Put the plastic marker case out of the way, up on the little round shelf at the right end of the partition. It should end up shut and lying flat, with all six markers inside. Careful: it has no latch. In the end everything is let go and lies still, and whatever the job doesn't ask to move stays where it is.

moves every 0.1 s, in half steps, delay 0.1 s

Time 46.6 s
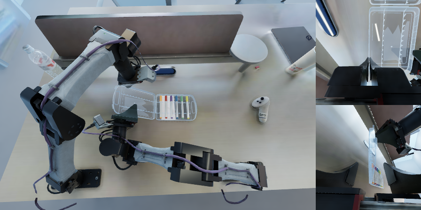C569 R471635304502500600551414499086 L470632329518598500499500400002

R501496501 L503498497
R501496501501502501460 L504498496497502497490
R501496501500502500460 L504498496
R500498500500500500460 L503498497
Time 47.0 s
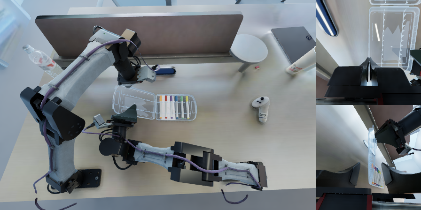C569 R472634304502499600551414498059 L470632329518598500499500400002

R500498500500500500460 L503498497
R500498500501500501460 L503498497
R501498499501500501478 L504498496
R501496499500502500489 L504500496
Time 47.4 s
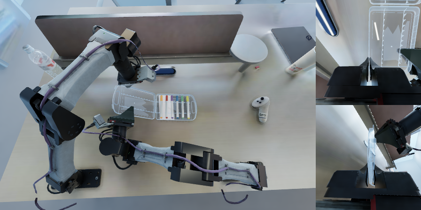C569 R471635305502500600551414499011 L470632329518598500499500400002

R503496497500502500489 L504500496
R503496497500502500489 L504500496
R503496497 L504500496497502497524
R503496497 L504500496497502497524
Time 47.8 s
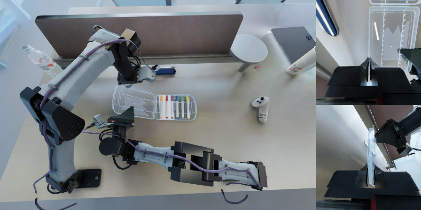C569 R471635305501500600551414499011 L470632329518598500499500400004

R501494499 L504500496497502497519
R504494499 L504500496
R504494499 L504500496
R504494499 L504500496
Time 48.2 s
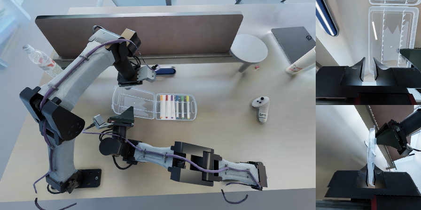C569 R471635305500500600551414500010 L470632329518598500499500400025

R504494499 L504500496
R503494497 L503480497503500494500
R503494497 L501462499507500493500
R503494497 L497432503516498491500
R503494497 L491412505523494487500
R504494499 L490416507523494487500
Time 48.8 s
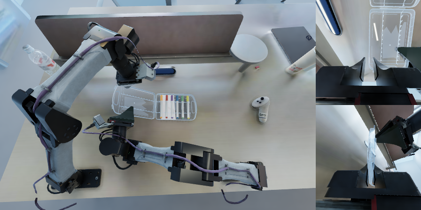C569 R471635305500500600551414500010 L470626329521598504499505400025

R504494499 L484420507523490489500
R504494499 L478430512524486491500
R503494497 L474440513523482492500
R503480497501502504490 L468436513526474492500
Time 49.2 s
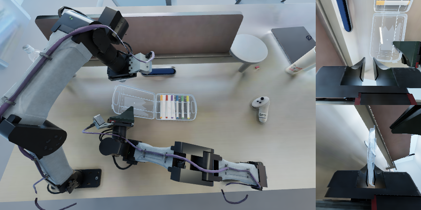C569 R471635305500500600551414500010 L468611327527595516502516401025

R504468496501502510490 L465426519531468490500
R504466496501502510490 L471442522529472492500
R510462496502500517490 L469444526529466490500
R516466496501500521490 L469448529527460488500
